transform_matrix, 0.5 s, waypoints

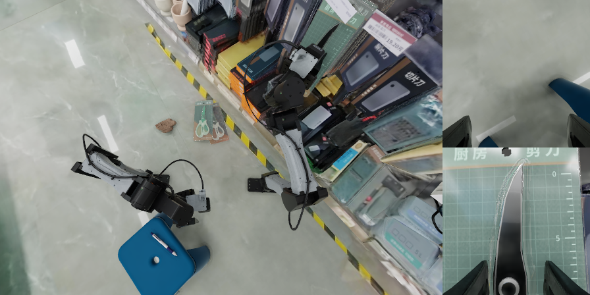R 329 -350 537, 74 -64 23, -65 -76 -1, 42. L -133 13 255, -18 -42 -89, -95 -17 27, 72. Camera -108 -102 957, 31 4 -95, 5 -100 -3
right matrix: -0.179 -0.654 0.735 0.329 0.148 -0.757 -0.637 -0.350 0.973 -0.005 0.232 0.537; gripper: 0.042
left matrix: 0.263 -0.947 -0.183 -0.133 -0.890 -0.165 -0.424 0.013 0.371 0.274 -0.887 0.255; gripper: 0.072

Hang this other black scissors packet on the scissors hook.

right matrix: -0.179 -0.654 0.735 0.346 0.181 -0.756 -0.629 -0.359 0.967 0.021 0.254 0.534; gripper: 0.000
left matrix: 0.267 -0.945 -0.191 -0.133 -0.880 -0.158 -0.447 0.015 0.392 0.288 -0.874 0.264
